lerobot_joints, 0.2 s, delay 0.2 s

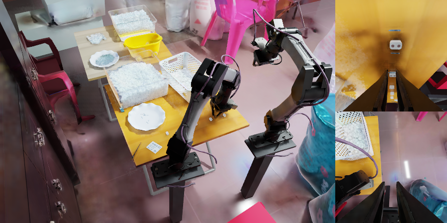R joints -12 68 72 -65 -7 -12, 274 -268 259, 48 2 -87, 3 -100 -1, 23. L joints -55 126 89 -62 -6 30, 225 -59 25, -1 20 -98, -100 -8 0, 15. Camera -559 448 991, 66 -21 -72, -31 -95 -1
{"right_j1.pos": -11.7, "right_j2.pos": 68.3, "right_j3.pos": 71.9, "right_j4.pos": -65.5, "right_j5.pos": -6.7, "right_j6.pos": -11.9, "right_grip.pos": 26, "left_j1.pos": -54.9, "left_j2.pos": 126.1, "left_j3.pos": 88.6, "left_j4.pos": -62.5, "left_j5.pos": -6.2, "left_j6.pos": 29.8, "left_grip.pos": 17}

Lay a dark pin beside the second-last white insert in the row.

{"right_j1.pos": -11.7, "right_j2.pos": 68.3, "right_j3.pos": 71.9, "right_j4.pos": -65.5, "right_j5.pos": -6.7, "right_j6.pos": -11.9, "right_grip.pos": 26, "left_j1.pos": -54.9, "left_j2.pos": 127.4, "left_j3.pos": 87.9, "left_j4.pos": -62.2, "left_j5.pos": -6.9, "left_j6.pos": 30.2, "left_grip.pos": 15}
